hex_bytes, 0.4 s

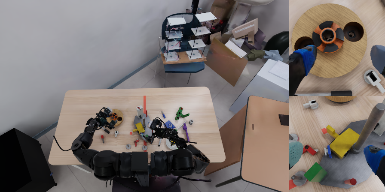R -14 1090 402, -76 53 37, 44 0 90, 83. L -250 1131 501, 43 74 52, 78 -1 -63, 67. Camera 1224, -2 86 52, 100 2 0

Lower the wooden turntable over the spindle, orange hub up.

8008008008008008001A67E977F85084E7C07AA442
